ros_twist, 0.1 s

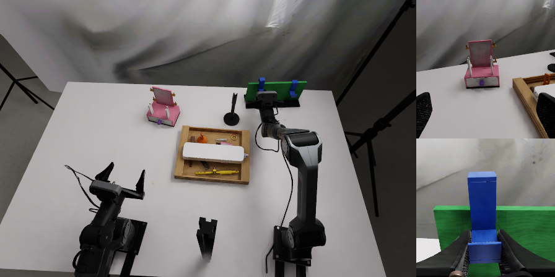R 613 -213 118, 99 8 -14, 9 -100 0, 23. L 168 273 214, 98 -14 -13, -16 -98 -11, 100. Camera -119 -6 930, 51 2 -86, 5 -100 0

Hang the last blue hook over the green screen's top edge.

right_twist: {linear: {x: 0.021, y: 0.005, z: -0.008}, angular: {x: 0.03, y: -0.01, z: -0.01}}
right_gripper: {position: 0.000}
left_twist: {linear: {x: 0.000, y: 0.000, z: 0.000}, angular: {x: 0.00, y: 0.00, z: 0.00}}
left_gripper: {position: 0.100}
